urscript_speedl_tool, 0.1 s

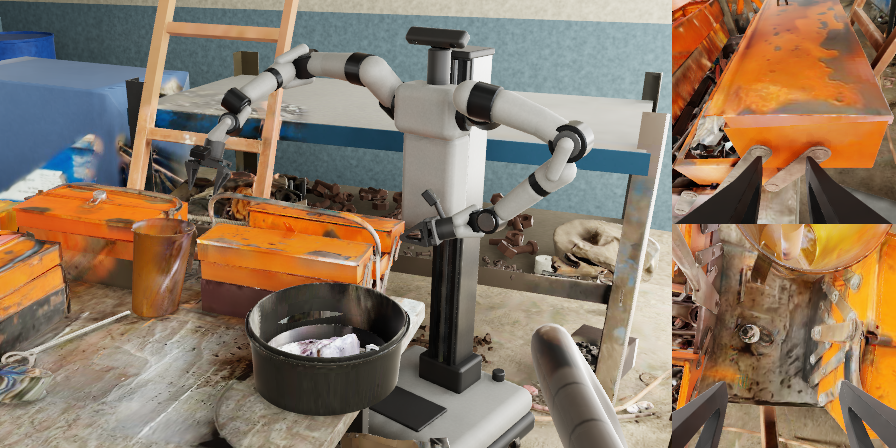R -358 620 1972, -25 91 -33, -95 -18 24, 68. L 182 721 1878, -91 31 26, 33 18 93, 28. Camera 887, 0 34 94, 100 0 0

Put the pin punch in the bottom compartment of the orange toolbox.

speedl(in_tool([0.000, 0.000, 0.000, 0.00, 0.00, 0.00]), a=5) # right
rq_move(60) # right
speedl(in_tool([0.031, -0.097, -0.125, 0.02, -0.09, 0.06]), a=5) # left
rq_move(173) # left
